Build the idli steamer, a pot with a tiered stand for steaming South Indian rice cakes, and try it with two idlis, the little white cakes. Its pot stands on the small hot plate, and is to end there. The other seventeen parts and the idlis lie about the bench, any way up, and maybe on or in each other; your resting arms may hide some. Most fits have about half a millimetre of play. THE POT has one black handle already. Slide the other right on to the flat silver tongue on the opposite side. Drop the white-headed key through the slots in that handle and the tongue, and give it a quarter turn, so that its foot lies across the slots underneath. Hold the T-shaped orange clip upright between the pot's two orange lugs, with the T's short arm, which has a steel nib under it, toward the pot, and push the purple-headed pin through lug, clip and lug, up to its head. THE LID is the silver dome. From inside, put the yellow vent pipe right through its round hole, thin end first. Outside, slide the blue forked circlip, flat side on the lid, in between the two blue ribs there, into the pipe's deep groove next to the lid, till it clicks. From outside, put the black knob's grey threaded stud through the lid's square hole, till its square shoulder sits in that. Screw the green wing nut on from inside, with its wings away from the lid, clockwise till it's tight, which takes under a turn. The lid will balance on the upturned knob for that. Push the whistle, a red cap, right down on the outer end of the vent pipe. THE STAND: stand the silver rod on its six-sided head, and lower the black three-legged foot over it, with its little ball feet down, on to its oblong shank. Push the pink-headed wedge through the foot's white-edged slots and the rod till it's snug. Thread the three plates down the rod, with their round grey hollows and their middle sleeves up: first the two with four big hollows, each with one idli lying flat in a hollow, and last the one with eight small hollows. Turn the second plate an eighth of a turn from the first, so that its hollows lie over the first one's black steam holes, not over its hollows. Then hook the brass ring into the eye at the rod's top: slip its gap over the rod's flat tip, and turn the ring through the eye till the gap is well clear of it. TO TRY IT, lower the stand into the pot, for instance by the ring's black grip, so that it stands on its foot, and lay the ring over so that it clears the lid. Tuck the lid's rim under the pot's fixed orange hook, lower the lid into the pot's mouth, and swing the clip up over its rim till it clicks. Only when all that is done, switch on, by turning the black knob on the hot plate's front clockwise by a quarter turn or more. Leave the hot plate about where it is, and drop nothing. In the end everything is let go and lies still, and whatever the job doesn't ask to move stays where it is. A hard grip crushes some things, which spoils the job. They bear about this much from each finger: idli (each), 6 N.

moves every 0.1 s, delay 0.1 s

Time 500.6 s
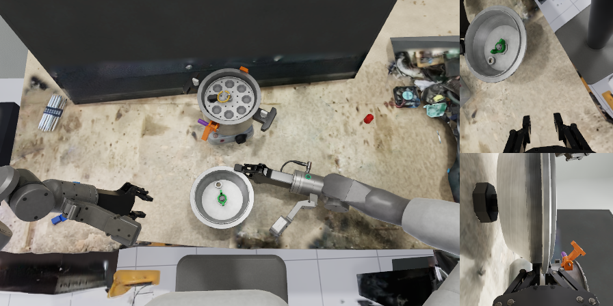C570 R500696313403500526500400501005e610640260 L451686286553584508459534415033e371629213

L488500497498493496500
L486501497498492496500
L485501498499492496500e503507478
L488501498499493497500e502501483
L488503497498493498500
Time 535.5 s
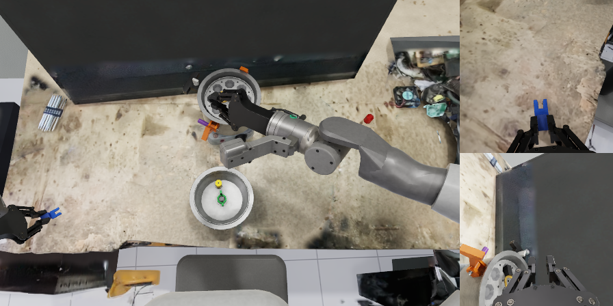C570 R488657335423534553499415553016e607608263 L390698283560571537552500415014e376618189

R488538464475505486500e480480512
R493539456475504485500e480480511
R499539449475502484500e480481509
R505536445476502483500e480481508
R510533442477502482500e480482506
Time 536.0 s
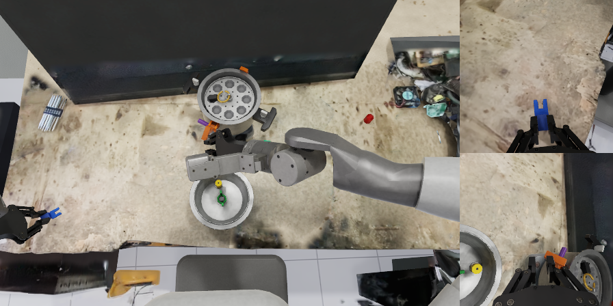C570 R487677312442575532486452587016e597599268 L390698283560571537552500415014e376618189

R514528441478501483500e481483505
R517521443480501484500e483485503
R519516448483501485500e485487503
R517511455485501487500e486489502
R515507463488501489500e488491502
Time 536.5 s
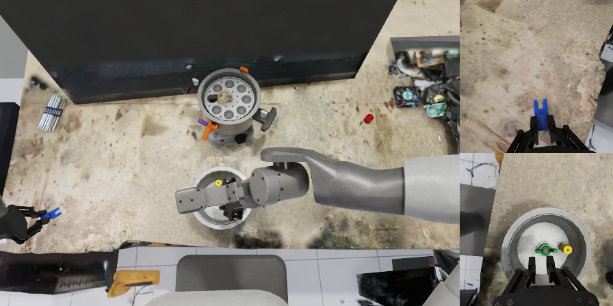C570 R495688284466594502481491598016e590592270 L390698283560571537552500415014e376618189

R512505474492500492500e491493501
R507503484495500495500e494496501
R503502494498500497500e497499501
hold
hold
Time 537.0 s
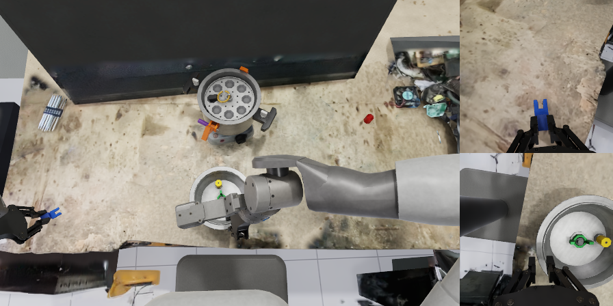C570 R499689276474596495481501598016e587590271 L390698283560571537552500415014e376618189

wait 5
R500502501500500500509
R500505501500499500509
R499510501500498501506
R499513501
R500511500
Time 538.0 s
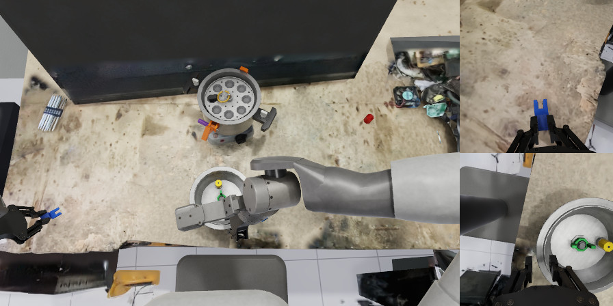C570 R498692276474596494479500598024e586591272 L390698283560571537552500415014e376618189

R499509500
R499508501
R499507501500499500500
R499507501
R499505500
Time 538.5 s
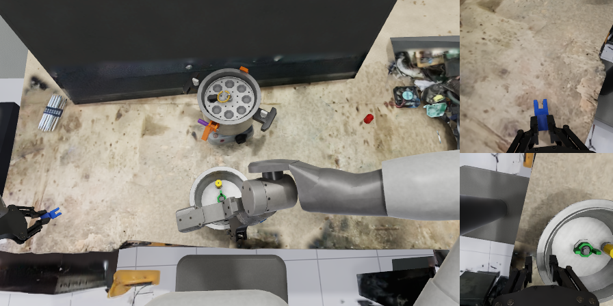C570 R498696276474596494478500597024e585594274 L390698283560571537552500415014e376618189

R499505501
R499505501
R500503501
hold
hold
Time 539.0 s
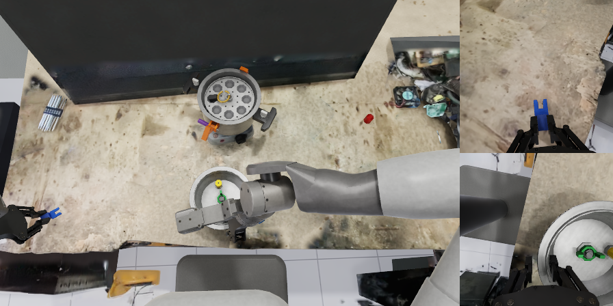C570 R497698276474596494478500597024e584595274 L390698283560571537552500415014e376618189

hold
R500501501500501500476
R500500501500501500476
R500500500500500500487
R500500500500500500488
R500500500500500499488
R500500500500500500488
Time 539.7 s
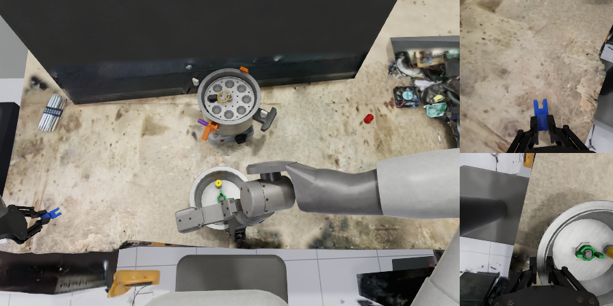C570 R497698276474596494478500598013e585594274 L390698283560571537552500415014e376618189

R500497500
R501494500
R500485500
R499478500
R498475500
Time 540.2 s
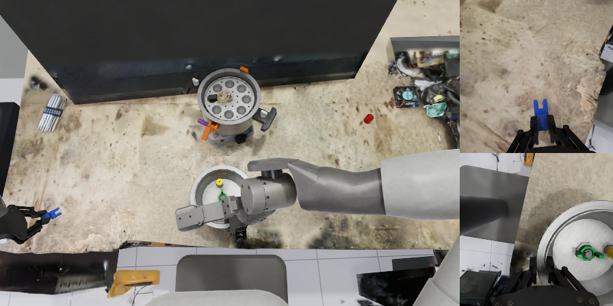C570 R497693277474596494479501598013e585592273 L390698283560571537552500415014e376618189

R499475499
R499481499
R499487499
R500494498
R499497498e498495498
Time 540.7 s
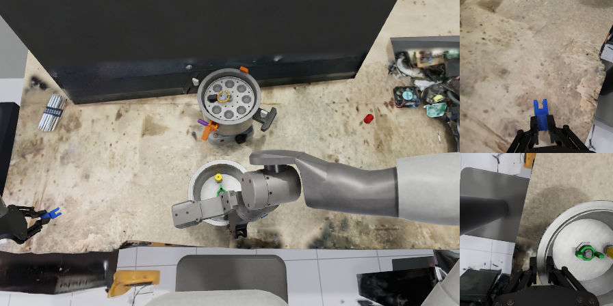C570 R497686277474596494479500598013e586588270 L390698283560571537552500415014e376618189

R499498498e497495498
hold
hold
R500500498
R500500498
hold
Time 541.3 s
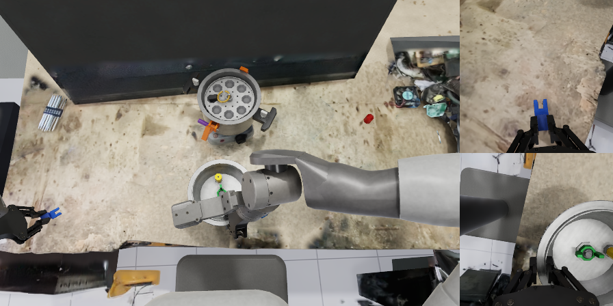C570 R497685276474596494478500598013e586587269 L390698283560571537552500415014e376618189

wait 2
R500495503501498500490
R501491507503495501490
R502482517507491502490
R504475525509488503490
R506473530510486504490
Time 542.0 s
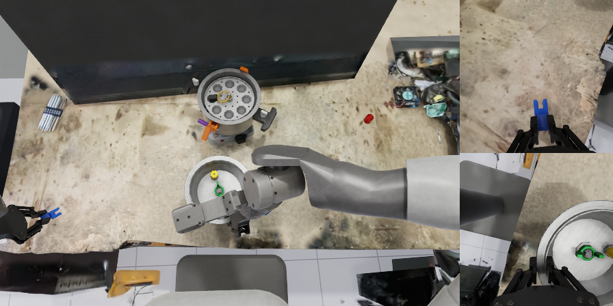C570 R498679280472596497464493593013e588584265 L390698283560571537552500415014e376618189

R508474531511486505490
R510477529511486505490
R511479527511486505490
R513483525510486504490
R513486524510486504490
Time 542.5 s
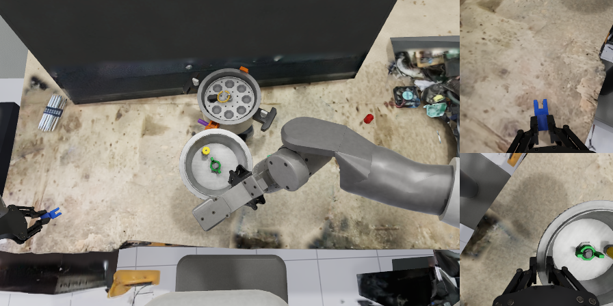C570 R503669292464593505440473575013e596582258 L390698283560571537552500415014e376618189

R514489522510486505490
R514491520510486505490
R515494517510486504490
R514496515510486504490
R514498512510485505490
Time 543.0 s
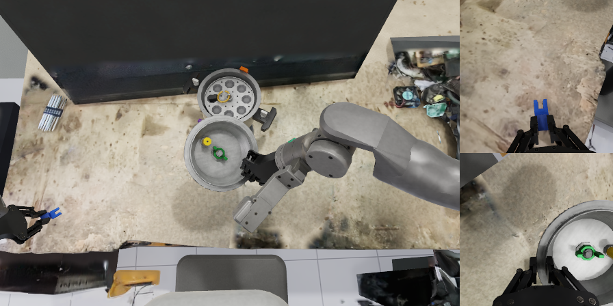C570 R509665300455589510424456547013e605587253 L390698283560571537552500415014e376618189

R514500510510486505490
R513503506510486505490
R511505501509485505490
R510508494509485505490
R509509492509486505490
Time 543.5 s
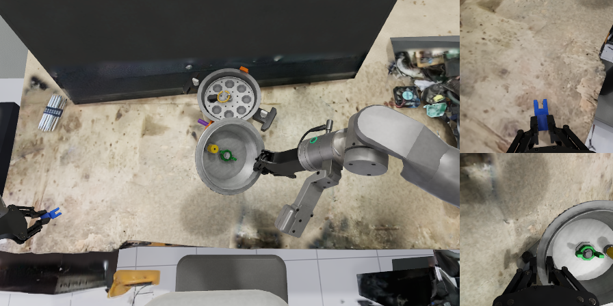C570 R515667302445582513419444513013e613594248 L390698283560571537552500415014e376618189

R505507493504492503490
R503505494503494502490
R502504494504493502490e508515495
R502505494503494502490e508515495
R501504495503495502490
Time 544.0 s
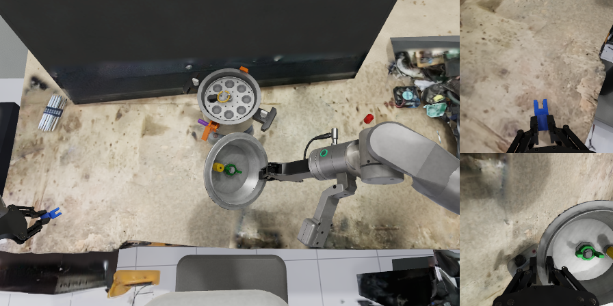C570 R517669298440579511420440496013e618601244 L390698283560571537552500415014e376618189

R501503495503496502490
R501503495502496502490
R501503495502496502490
R501502496502497501490
R500501498
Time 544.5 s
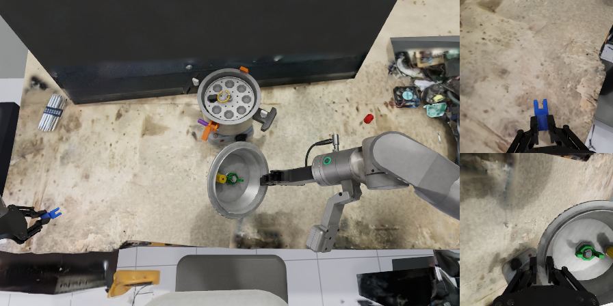C570 R517671296438578509422439487013e620604242 L390698283560571537552500415014e376618189

hold
hold
hold
L499501501500500501490e500500499
L498504504502500504490e500502498
L496506509504500507490e501504497
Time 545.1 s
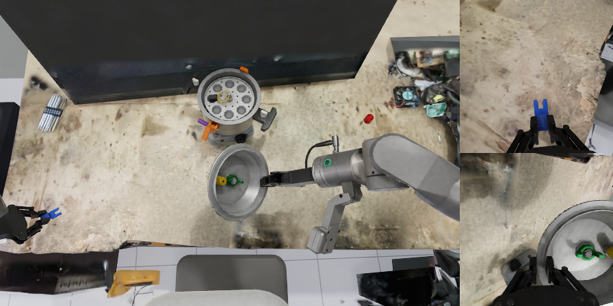C570 R517671296438578509422439487013e620604242 L389698284558572538552502415014e376619189

L495507513506500510490e501505496
L493506518509500514490e502507495
L492504523512501516490e502509493
L492499529515502517490e502511494
L494491535518502519490e502513494
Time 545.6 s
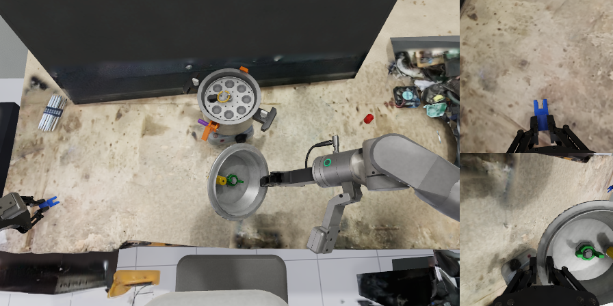C570 R517671296438577510422439487013e620604242 L384701294538577551547531417014e377622186

L497481540521502520490e502514493
L501471543524504520490e502516494
L506460545526505520490e502517495
L513448544529505520490e503518496
L521437541531506519490e503518496
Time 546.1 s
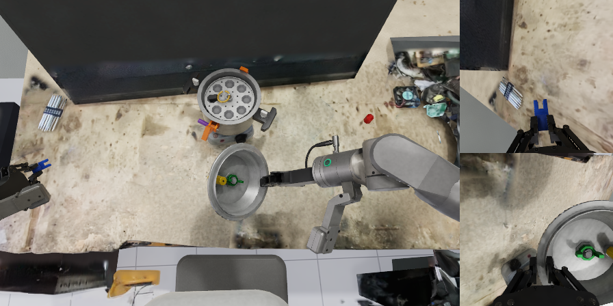C570 R517671296437577510422439487013e620604242 L384684316515557581520578441014e378630184

L529431534531508517490e503518498
L535426527532509516490e503517499
L539425517531509514490e503517500
L542428508529508512490e503516500
L542432501528508511490e502514501
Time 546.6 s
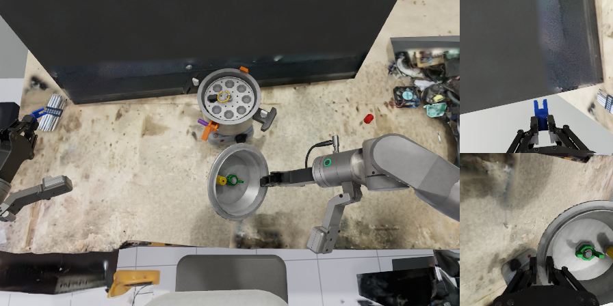C570 R517671296437577510422439487013e620604242 L401647328517510598488599492014e379638183

L539441495524508509490e502512501
L532454491519506507490e502510501
L525466491514505505490e501507501
L516481494508503503490e501504501
L506492498503501501490e500502501
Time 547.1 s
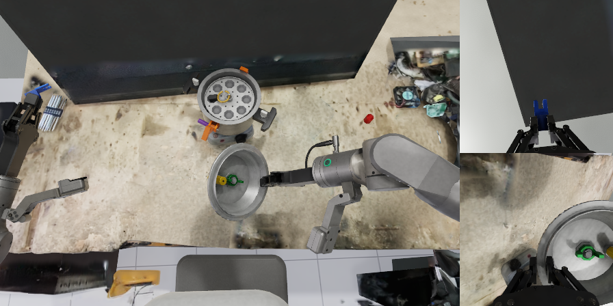C570 R517671296437577510422439487013e620604242 L415626325528483595476594524014e380643183

L501498499
hold
hold
hold
L501499502501500501490e498499503
L501497506503500505490e495495508
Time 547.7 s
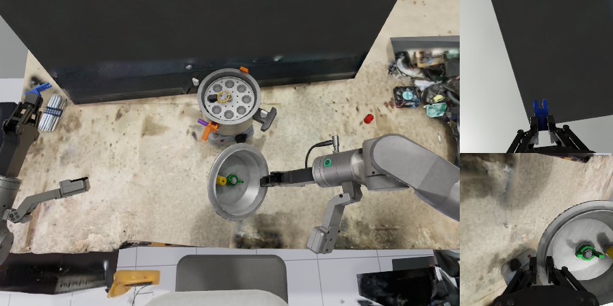C570 R517671296437577510422439487013e620604242 L416625325528482594476594525014e379642185

L501494511507499509490e491490515
L503491515511499513490e487486523
L512490517514500518490e486482531
L523489516518503522490e485480537
L537490512521507524490e487478543
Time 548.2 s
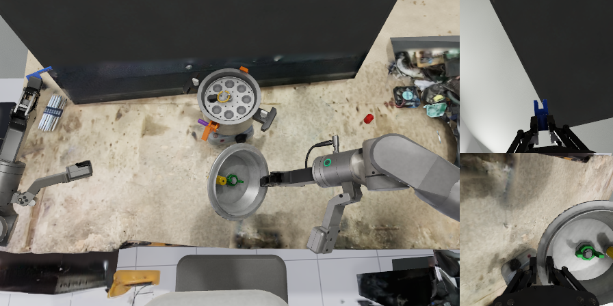C570 R517671296437577510422439487013e620604242 L421618331535468588452575546014e374636197

L551495505524511526490e490477548
L565503494525515528490e494478551
L574514483526520529490e498480553
L578526470526525528490e503482554
L574539460525528526490e507484554
